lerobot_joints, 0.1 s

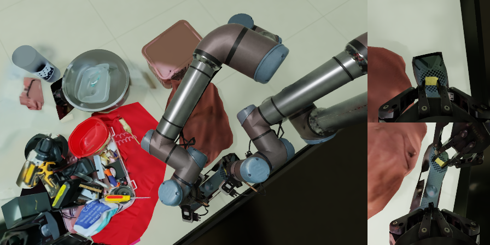R joints 119 -44 65 -105 -66 4, 559 343 62, -26 32 -91, -32 86 39, 0. L joints 90 -91 134 -138 -91 7, 406 321 62, 9 -2 -100, 15 99 -1, 36. Camera 566 208 956, -13 -20 -97, -85 53 0
{"right_j1.pos": 119.1, "right_j2.pos": -43.6, "right_j3.pos": 65.1, "right_j4.pos": -105.2, "right_j5.pos": -66.1, "right_j6.pos": 3.9, "right_grip.pos": 1, "left_j1.pos": 90.0, "left_j2.pos": -90.5, "left_j3.pos": 134.0, "left_j4.pos": -137.8, "left_j5.pos": -90.7, "left_j6.pos": 6.7, "left_grip.pos": 41}

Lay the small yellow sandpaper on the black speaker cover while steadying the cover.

{"right_j1.pos": 119.2, "right_j2.pos": -43.5, "right_j3.pos": 65.4, "right_j4.pos": -105.6, "right_j5.pos": -66.1, "right_j6.pos": 4.0, "right_grip.pos": 0, "left_j1.pos": 90.0, "left_j2.pos": -89.9, "left_j3.pos": 134.3, "left_j4.pos": -138.5, "left_j5.pos": -90.7, "left_j6.pos": 6.8, "left_grip.pos": 0}
